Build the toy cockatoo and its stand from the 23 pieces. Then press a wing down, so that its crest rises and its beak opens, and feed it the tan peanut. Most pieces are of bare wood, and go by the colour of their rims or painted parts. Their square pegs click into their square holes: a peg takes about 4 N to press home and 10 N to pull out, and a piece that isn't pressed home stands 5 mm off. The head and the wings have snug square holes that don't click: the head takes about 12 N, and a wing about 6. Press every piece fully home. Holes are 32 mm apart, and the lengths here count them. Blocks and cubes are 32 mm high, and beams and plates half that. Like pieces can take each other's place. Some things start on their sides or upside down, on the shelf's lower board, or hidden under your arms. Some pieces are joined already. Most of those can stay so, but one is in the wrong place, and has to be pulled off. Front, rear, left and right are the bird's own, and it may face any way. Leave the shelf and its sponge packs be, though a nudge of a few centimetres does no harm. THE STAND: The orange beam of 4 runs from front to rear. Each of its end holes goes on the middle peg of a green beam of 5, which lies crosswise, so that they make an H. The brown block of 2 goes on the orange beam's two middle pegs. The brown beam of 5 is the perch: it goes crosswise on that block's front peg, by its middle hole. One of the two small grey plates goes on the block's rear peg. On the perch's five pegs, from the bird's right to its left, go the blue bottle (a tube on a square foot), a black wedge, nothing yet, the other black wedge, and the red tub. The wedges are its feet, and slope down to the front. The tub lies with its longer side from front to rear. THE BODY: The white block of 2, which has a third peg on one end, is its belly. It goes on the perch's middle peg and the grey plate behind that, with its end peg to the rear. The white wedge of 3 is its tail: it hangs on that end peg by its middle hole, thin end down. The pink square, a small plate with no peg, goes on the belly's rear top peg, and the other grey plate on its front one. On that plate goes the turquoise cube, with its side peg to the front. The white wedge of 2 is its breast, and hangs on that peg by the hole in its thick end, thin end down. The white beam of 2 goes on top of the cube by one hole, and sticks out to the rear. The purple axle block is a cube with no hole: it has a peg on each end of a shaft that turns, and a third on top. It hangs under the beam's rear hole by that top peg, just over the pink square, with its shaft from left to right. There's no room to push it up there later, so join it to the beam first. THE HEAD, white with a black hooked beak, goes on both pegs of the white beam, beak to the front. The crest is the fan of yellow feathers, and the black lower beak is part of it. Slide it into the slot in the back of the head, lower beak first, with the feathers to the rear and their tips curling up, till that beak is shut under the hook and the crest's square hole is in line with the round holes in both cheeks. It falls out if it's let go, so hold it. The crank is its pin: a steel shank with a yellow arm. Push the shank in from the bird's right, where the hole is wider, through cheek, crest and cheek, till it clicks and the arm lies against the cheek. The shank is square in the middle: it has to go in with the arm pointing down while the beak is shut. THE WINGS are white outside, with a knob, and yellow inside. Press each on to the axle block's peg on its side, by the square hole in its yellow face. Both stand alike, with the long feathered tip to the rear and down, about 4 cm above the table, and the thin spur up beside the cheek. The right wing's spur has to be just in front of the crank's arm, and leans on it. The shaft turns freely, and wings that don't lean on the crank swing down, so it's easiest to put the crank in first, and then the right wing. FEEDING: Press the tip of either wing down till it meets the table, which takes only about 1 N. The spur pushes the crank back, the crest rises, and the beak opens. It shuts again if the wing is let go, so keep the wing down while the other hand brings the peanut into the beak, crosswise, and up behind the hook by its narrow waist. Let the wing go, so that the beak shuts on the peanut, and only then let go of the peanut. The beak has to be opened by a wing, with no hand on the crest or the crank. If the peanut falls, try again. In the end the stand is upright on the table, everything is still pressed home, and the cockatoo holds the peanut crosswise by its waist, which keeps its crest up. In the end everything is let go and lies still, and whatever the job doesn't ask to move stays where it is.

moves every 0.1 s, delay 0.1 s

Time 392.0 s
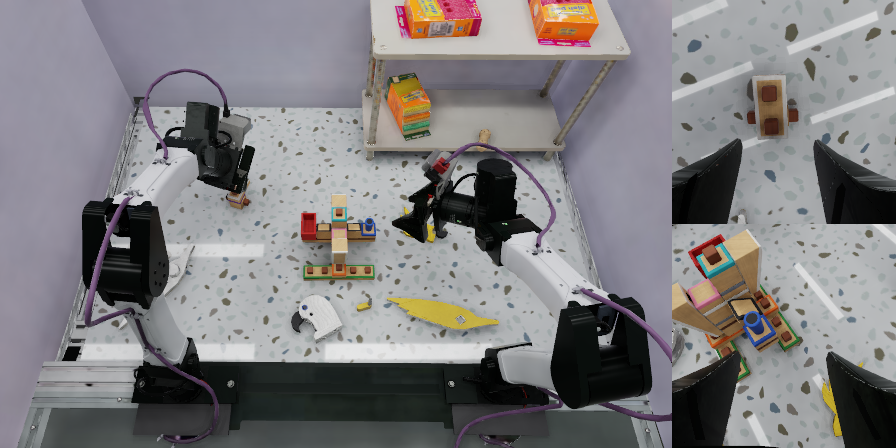C560 R531697374418534547552507585069 L443716401520584550593499464059

R503486506514498502500 L492517496496496504500
R503487506513499502500 L493517496496496503500
R503486507513499501500 L494514496496497503500
R503485507512499501500 L495513496497497502500
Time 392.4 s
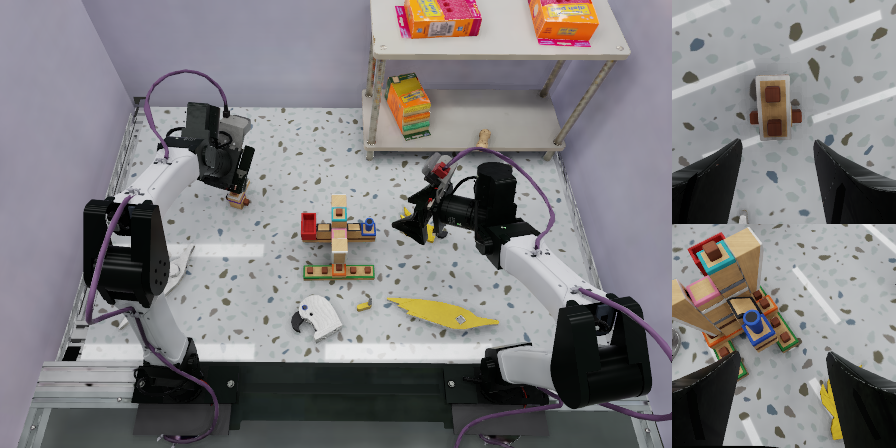C560 R531698374418532547551505586069 L442717402519584550593500464059

R503484507512499501500 L495514495496497502500
R503484506511499501500 L495513495497497502500
R502484506511499501500 L495514495496497502500
R503485506510499501500 L495514495497497502500
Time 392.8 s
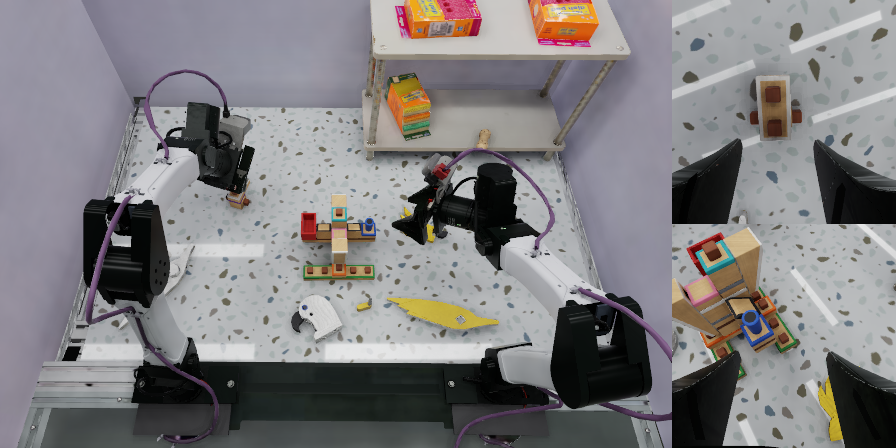C560 R531698374418532547551504586069 L442717402519584550594500465059

R503485506510499502500 L495513495497497503500
R503485506510499502500 L495513495497498503500
R503485506510499502500 L495512496497498503500
R502485506510499501500 L495512496497498502500
R502485506510499501500 L495512496497498502500
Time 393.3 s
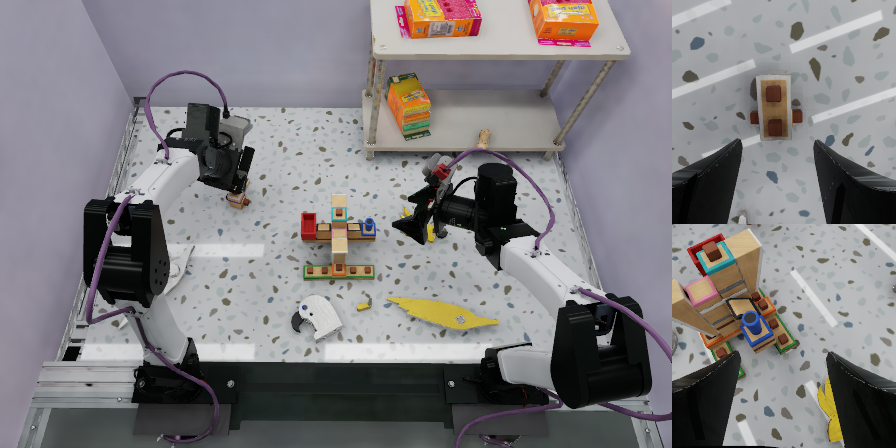C560 R531698374418531547550503586069 L442718402518584550594501465059

R502487505509500501500 L495512496497498502500
R502487504508500501500 L495512496497498502500
R502488504508500501500 L495512496497498502500
R502487504508500501500 L496511496497498502500
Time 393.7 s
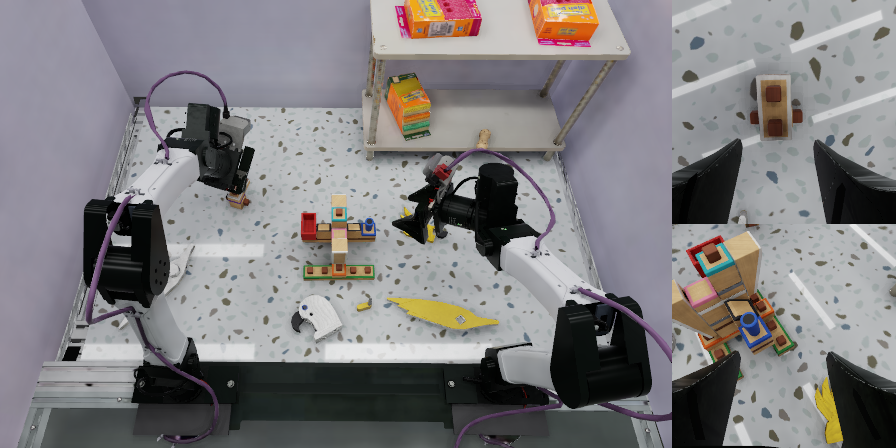C560 R531698374417530548550502586069 L442718402518585550594501465059

R502487504508500501500 L496509497497498502500
R502487504507500501500 L497505498
R502487504507500501500 L498502499
R502487504507500501500
